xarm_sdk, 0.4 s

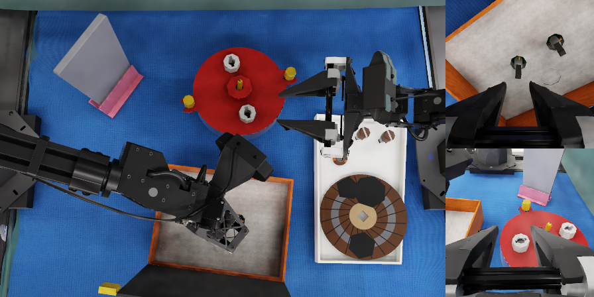R 58 -94 185, 8 97 -23, 99 -6 8, 37. L -106 36 100, -1 0 -100, -63 -77 0, 26. Camera -141 -7 792, 21 2 -98, 1 -100 -2
right.set_servo_cartesian([58.0, -94.3, 184.8, 159.8, -76.1, 106.1])
right.set_gripper_position(460)
left.set_servo_cartesian([-105.6, 36.5, 99.8, 180.0, 0.4, -39.2])
left.set_gripper_position(321)

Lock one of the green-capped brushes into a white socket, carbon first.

right.set_servo_cartesian([50.8, -100.8, 199.9, -13.6, -89.7, -75.9])
right.set_gripper_position(473)
left.set_servo_cartesian([-106.4, 36.7, 96.2, 180.0, 0.2, -39.0])
left.set_gripper_position(320)
